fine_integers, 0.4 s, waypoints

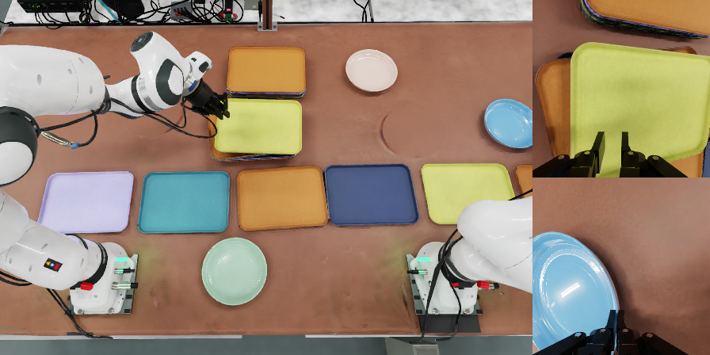R 448 -960 34, 23 42 -88, -42 -77 -48, 5. L 467 157 139, 1 -44 -90, 2 -90 44, 21. Camera -102 10 1043, 36 1 -93, 0 -100 -1
44801,-95973,3432,-25655,6614,-1721,454,46748,15650,13915,26877,275,36,2104

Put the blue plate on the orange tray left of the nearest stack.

44789,-96000,6294,-25653,6602,-1692,42,46746,15644,13916,26877,256,37,2175
